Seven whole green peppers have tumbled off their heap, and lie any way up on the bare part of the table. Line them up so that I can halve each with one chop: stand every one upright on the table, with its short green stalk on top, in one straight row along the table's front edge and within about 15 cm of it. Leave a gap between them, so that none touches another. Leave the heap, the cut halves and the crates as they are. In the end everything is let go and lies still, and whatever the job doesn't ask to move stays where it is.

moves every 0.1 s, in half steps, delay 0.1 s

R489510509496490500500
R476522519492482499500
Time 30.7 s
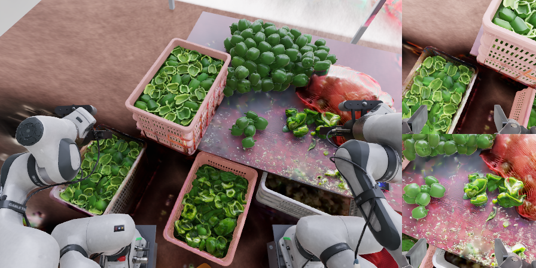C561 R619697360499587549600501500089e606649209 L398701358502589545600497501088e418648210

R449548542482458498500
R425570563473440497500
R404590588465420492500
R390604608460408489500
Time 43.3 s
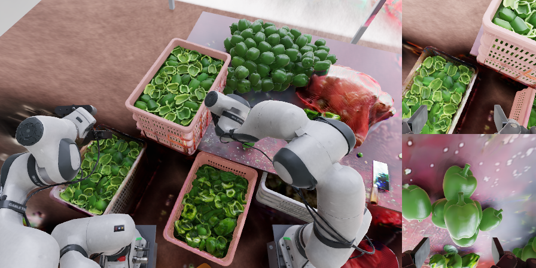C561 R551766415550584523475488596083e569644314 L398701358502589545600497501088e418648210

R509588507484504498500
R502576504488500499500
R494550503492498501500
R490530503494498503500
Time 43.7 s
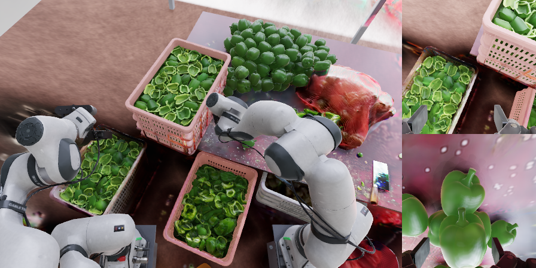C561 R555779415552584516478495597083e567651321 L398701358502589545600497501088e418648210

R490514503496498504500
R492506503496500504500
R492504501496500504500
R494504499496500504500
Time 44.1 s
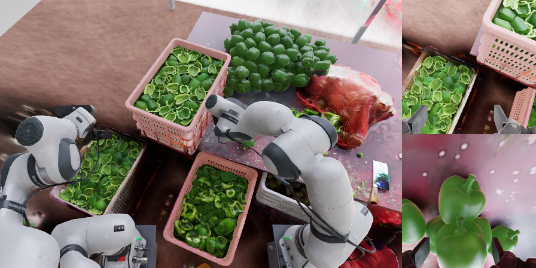C561 R554781416553583516478495597083e566653322 L398701358502589545600497501088e418648210

R494506499496500504460
R494506497495500505460
R496506498496498504460
R496504500496498502460
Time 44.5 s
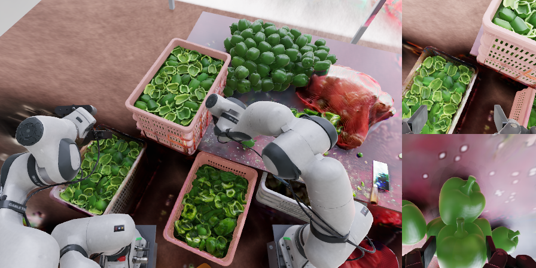C561 R554781416552584515478496598064e566653322 L398701358502589545600497501088e418648210

R500504500498498502460
R500504500498500500460
R500490500500500500460
R500478500
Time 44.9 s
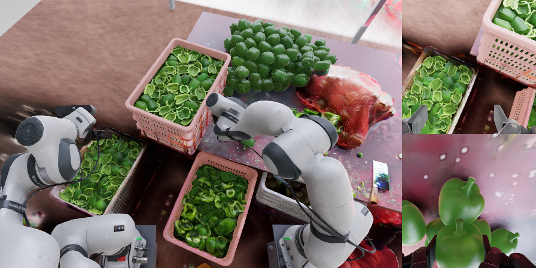C561 R554781416551585514478497597059e566653322 L398701358502589545600497501088e418648210

R500446500
R502414498
R505386493500502502490
R512368486
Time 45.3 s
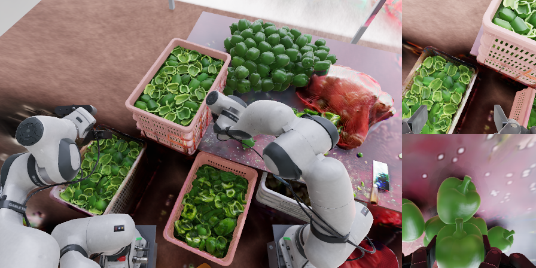C561 R553778417550585515477496597059e567651321 L398701358502589545600497501088e418648210

R523378475497508508490
R532398464494514515490
R544434450493520525490
R551462440491524529490
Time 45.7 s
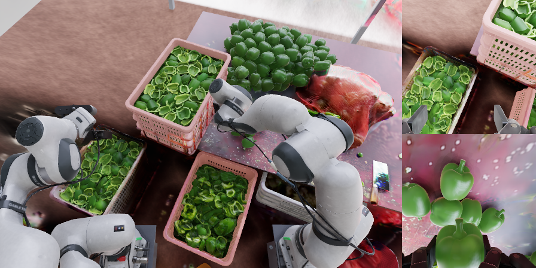C561 R554763418545588513482496598059e572644317 L398701358502589545600497501088e418648210

R555486435494526535490
R551498434497526539490
R550502432499526540490
R548502430499526542490
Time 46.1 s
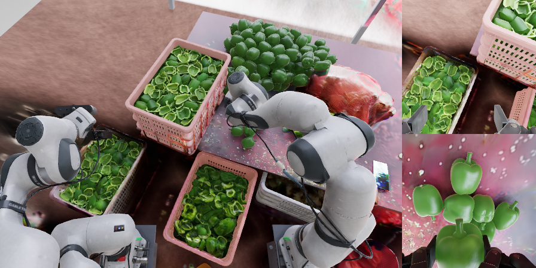C561 R561763413530595504496497600059e580639314 L398701358502589545600497501088e418648210

R546500428501526542490
R544498428503526542490
R544498428505526542490
R542498429507526541490
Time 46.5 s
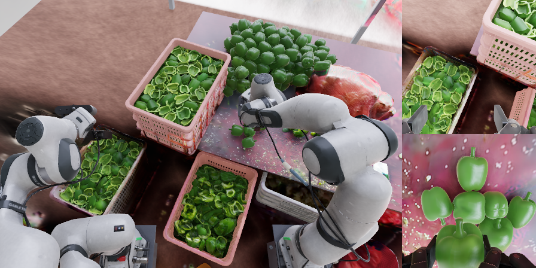C561 R568766407509600501511498599059e588634311 L398701358502589545600497501088e418648210

R542498429509526541490
R542498429509526541490
R542498429511526541490
R542498431513526539490
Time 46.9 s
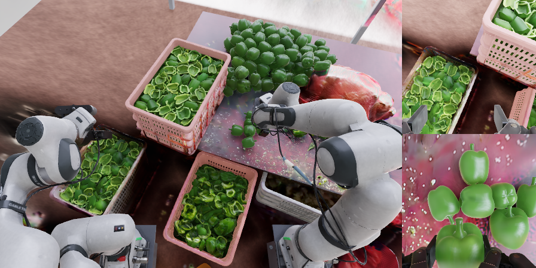C561 R574769401487599505527499596059e595630307 L398701358502589545600497501088e418648210

R542498433514526537490
R541498435516524536490
R539496437518524536490
R539496439518524536490
